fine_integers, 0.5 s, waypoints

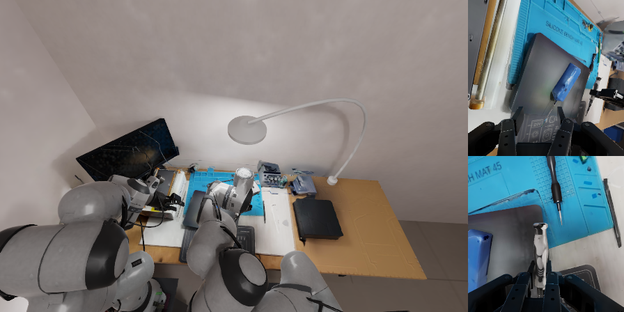R 394 -87 76, 1 2 -100, -29 -96 -2, 18. L 366 215 146, 15 -60 -79, 19 -76 62, 54. Camera -84 -49 1086, 65 0 -76, 4 -100 3
39405,-8670,7583,-30832,4615,-67,1835,36569,21522,14589,24591,2946,1007,5391

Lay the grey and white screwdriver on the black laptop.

39398,-3067,6383,-31014,5070,-27,4,36558,21512,14607,24568,2959,1055,5443
